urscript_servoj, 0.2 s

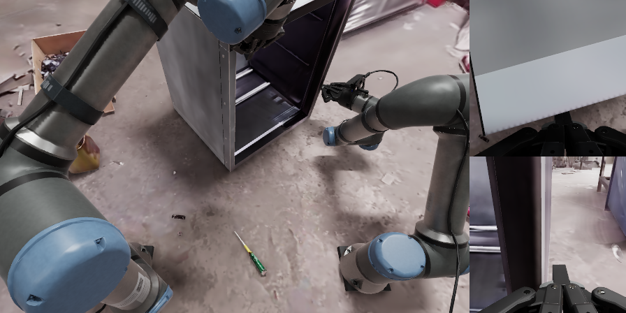R joints -86 -131 -114 48 125 -12, 680 -313 171, 74 63 -24, 65 -76 2, 0. L joints -131 -94 -62 -102 113 -62, 389 12 542, 40 17 -90, 40 -92 0, 1. Camera -143 47 938, 53 -1 -85, 0 -100 1
servoj([-1.4926, -2.2933, -1.9877, 0.8373, 2.1760, -0.2103]) # right
rq_move(254) # right
servoj([-2.2781, -1.6421, -1.0842, -1.7778, 1.9731, -1.0900]) # left
rq_move(252) # left

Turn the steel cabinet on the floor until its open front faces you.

servoj([-1.4973, -2.2943, -1.9802, 0.8316, 2.1801, -0.2113]) # right
rq_move(255) # right
servoj([-2.2814, -1.6454, -1.0754, -1.7830, 1.9729, -1.0937]) # left
rq_move(253) # left
